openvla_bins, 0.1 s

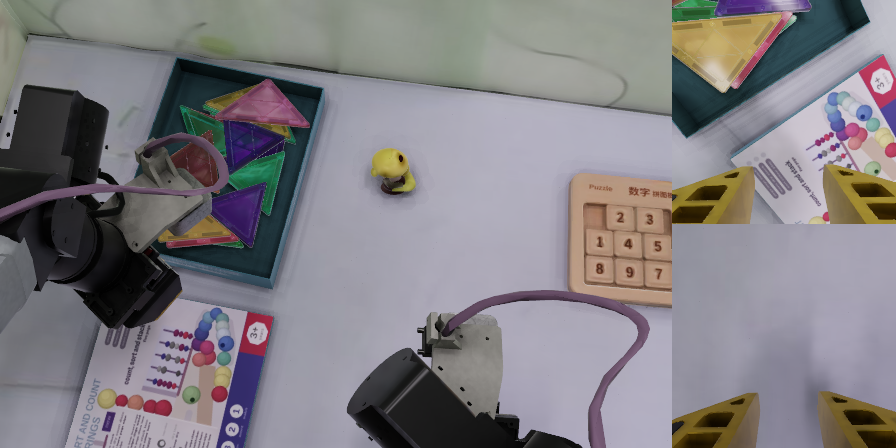R 79 163 701, -10 -3 99, 99 8 10, 30. L -172 46 755, 21 22 95, 72 62 -31, 35. Camera 817, 0 -35 -94

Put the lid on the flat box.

117 129 130 130 126 130 82 123 134 127 129 129 119 92
